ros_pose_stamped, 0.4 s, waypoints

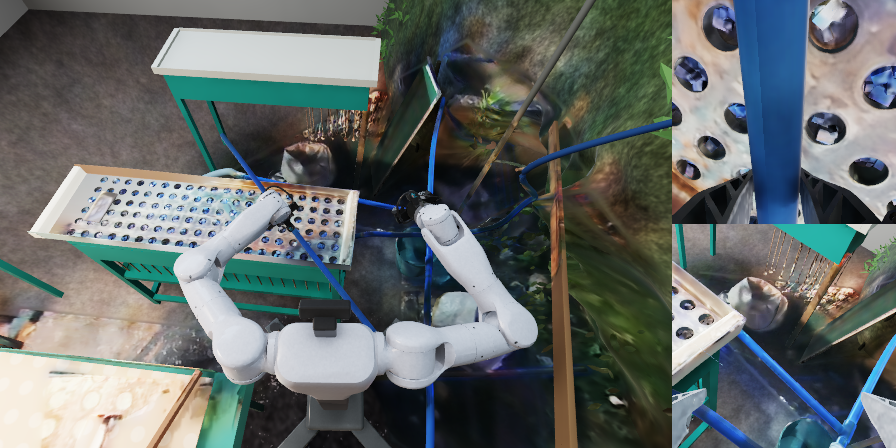R 516 -252 278, 75 20 -62, 44 -86 26, 82. L 570 190 85, 39 -1 -92, -58 78 -25, 22. Camera -173 -39 1279, 52 2 -86, 1 -100 -2
right_pose: {position: {x: 0.5164, y: -0.2517, z: 0.2785}, orientation: {x: 0.861, y: 0.265, z: 0.433, w: 0.017}}
right_gripper: {position: 0.0820}
left_pose: {position: {x: 0.5701, y: 0.1903, z: 0.0851}, orientation: {x: -0.326, y: 0.924, z: -0.071, w: 0.188}}
left_gripper: {position: 0.0223}

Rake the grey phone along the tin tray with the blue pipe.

right_pose: {position: {x: 0.4905, y: -0.2103, z: 0.3084}, orientation: {x: 0.821, y: 0.384, z: 0.417, w: 0.069}}
right_gripper: {position: 0.0766}
left_pose: {position: {x: 0.5851, y: 0.2215, z: 0.1213}, orientation: {x: -0.418, y: 0.878, z: -0.091, w: 0.214}}
left_gripper: {position: 0.0000}
